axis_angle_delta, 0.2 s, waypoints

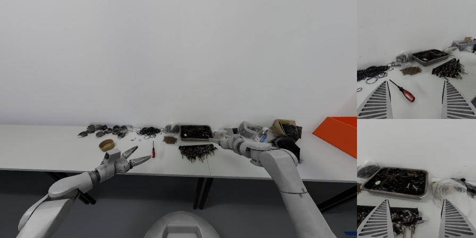R 597 -268 152, 83 12 -55, 14 -99 0, 119. L 475 252 152, 78 -54 -31, -57 -82 1, 119. Base. Camera 50 25 671, 84 0 -54, 0 -100 0

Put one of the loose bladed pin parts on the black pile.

right position: 0.0 0.0 0.0; rotation: 0.68 -0.46 -0.58 0.1
left position: 0.0 0.0 0.0
base: 0.2 0.1 0.0
